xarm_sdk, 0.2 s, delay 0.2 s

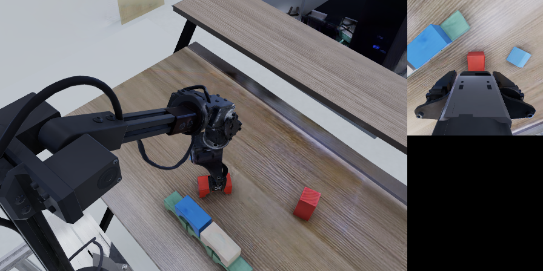R 276 37 67, -1 0 -100, 61 79 -1, 55. Camera 38 -180 589, 43 43 -79, 71 -70 0
arm.set_servo_cartesian([275.9, 37.2, 67.2, -179.7, -0.5, 142.6])
arm.set_gripper_position(842)

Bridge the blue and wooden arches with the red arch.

arm.set_servo_cartesian([278.8, 36.7, 58.2, -179.7, 0.1, 144.2])
arm.set_gripper_position(850)
